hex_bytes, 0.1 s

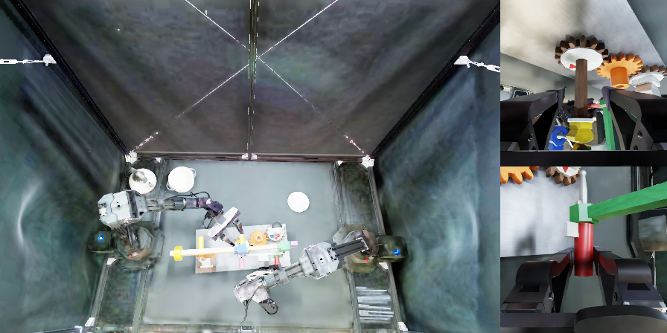R 130 1191 142, 66 58 47, 66 -75 0, 19. L -30 1170 250, 53 71 -46, 65 1 76, 43. Camera 1256, 2 90 45, 100 -2 0

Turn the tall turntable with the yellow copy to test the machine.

8018107EB806809808FFF8007F88337B08027AC474
